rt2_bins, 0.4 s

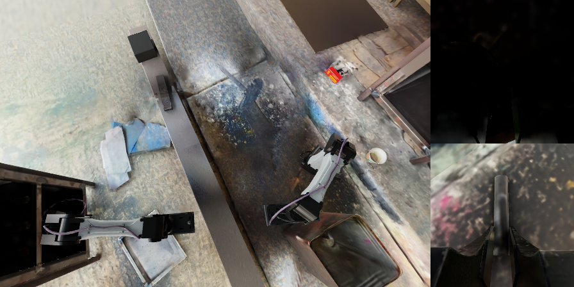R 182 -603 99, -36 -86 -37, -92 40 -3, 19. L 44 807 161, 11 83 -55, 96 -24 -17, 28. Camera 40 44 1271, 31 -1 -95, -9 -100 -1

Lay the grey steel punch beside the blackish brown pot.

0 141 153 163 138 131 153 255 117 87 138 124 129 131 173
